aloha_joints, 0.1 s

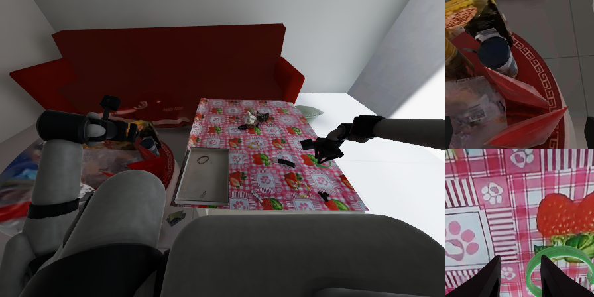R joints -56 74 -68 -98 -1 20 -60, 449 -383 72, 1 -2 -100, 99 -12 1, 27. L joints 13 47 51 -140 35 81 -24, 478 440 221, 75 11 -65, -2 -98 -19, 89. Torso joints 284. Base. Camera 64 58 544, 70 0 -72, -1 -100 0
[0.221, 0.825, 0.890, -2.436, 0.611, 1.414, -0.424, 0.99, -0.978, 1.287, -1.180, -1.711, -0.024, 0.354, -1.052, 0.30, 0.284, 0.000, 0.000, 0.000]

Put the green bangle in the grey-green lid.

[0.221, 0.825, 0.890, -2.436, 0.611, 1.414, -0.424, 0.99, -0.926, 1.265, -1.110, -1.551, -0.008, 0.298, -1.062, 0.32, 0.284, 0.000, 0.000, -0.001]
